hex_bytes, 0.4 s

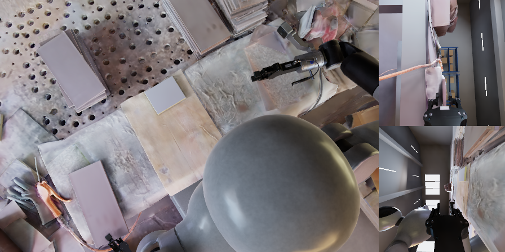R 218 895 304, -96 0 -27, -1 100 0, 34. L -268 1048 -222, -68 0 73, -1 -100 0, 34. Camera 1100, 0 99 16, 100 0 0

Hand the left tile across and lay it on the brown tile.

80080080080080080083E8017FA7FF800800800FFF
